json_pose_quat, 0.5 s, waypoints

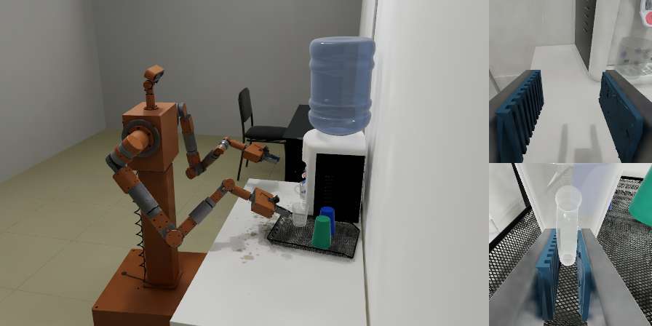R 639 -209 72, 90 7 -43, 7 -100 -1, 10. L 572 243 151, 93 -24 -27, -25 -97 0, 37. Base. Camera 641 -1914 922, -10 93 -34, 99 11 0
{"right": {"position": [0.639, -0.209, 0.072], "rotation": [0.022, -0.845, -0.030, -0.534], "gripper": 0.010}, "left": {"position": [0.572, 0.243, 0.151], "rotation": [0.077, 0.789, -0.100, 0.601], "gripper": 0.037}, "base": [0.000, 0.000, 0.000]}

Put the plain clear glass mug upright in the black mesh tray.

{"right": {"position": [0.640, -0.209, 0.063], "rotation": [0.023, -0.844, -0.030, -0.534], "gripper": 0.000}, "left": {"position": [0.572, 0.244, 0.151], "rotation": [0.077, 0.790, -0.100, 0.600], "gripper": 0.035}}
